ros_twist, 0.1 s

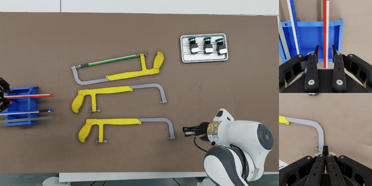R 328 -234 80, -4 41 -91, 10 -91 -41, 1. L 480 518 111, 0 0 -100, 100 4 0, 30. Camera 421 -15 889, 9 -2 -100, -1 -100 2

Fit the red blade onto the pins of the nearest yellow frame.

right_twist: {linear: {x: -0.004, y: -0.003, z: -0.006}, angular: {x: -0.05, y: 0.08, z: 0.07}}
right_gripper: {position: 0.000}
left_twist: {linear: {x: 0.001, y: 0.005, z: -0.042}, angular: {x: 0.00, y: 0.00, z: 0.00}}
left_gripper: {position: 0.030}
